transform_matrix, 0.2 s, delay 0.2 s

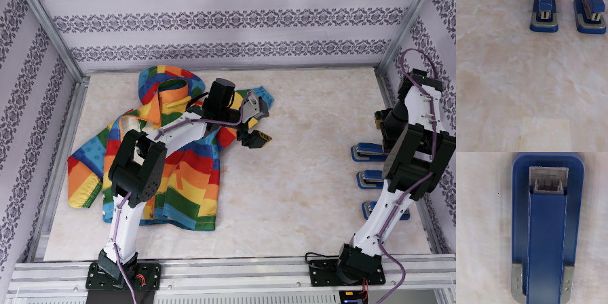R 379 -469 89, 3 -1 -100, -100 0 -3, 73. L 395 -106 142, 0 -92 -39, -100 -1 3, 84. Camera -150 8 953, 49 1 -87, -2 -100 -1
right matrix: 0.001 -0.999 0.033 0.379 -1.000 -0.002 -0.014 -0.469 0.014 -0.033 -0.999 0.089; gripper: 0.073
left matrix: 0.028 -1.000 -0.004 0.395 -0.393 -0.008 -0.919 -0.106 0.919 0.027 -0.393 0.142; gripper: 0.084

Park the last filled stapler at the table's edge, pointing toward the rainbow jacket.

right matrix: -0.006 -1.000 -0.010 0.374 -1.000 0.006 0.003 -0.452 -0.003 0.010 -1.000 0.106
left matrix: 0.022 -1.000 -0.001 0.394 -0.391 -0.008 -0.920 -0.105 0.920 0.020 -0.391 0.143; gripper: 0.085
